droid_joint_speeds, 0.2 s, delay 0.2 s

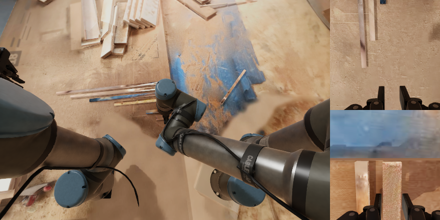R joints -30 -95 -131 -43 89 143, 327 -19 17, 0 -2 -100, -99 -11 0, 31. L joints -37 -91 -103 -75 90 137, 402 617 229, 0 0 -100, -99 -10 0, 23. Camera 75 -18 755, 36 0 -93, 0 -100 0

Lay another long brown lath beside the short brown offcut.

[-0.15, 0.23, 0.08, -0.32, 0.00, -0.25, 0.48, 0.00, 0.00, 0.00, 0.00, 0.00, 0.00, 0.73]
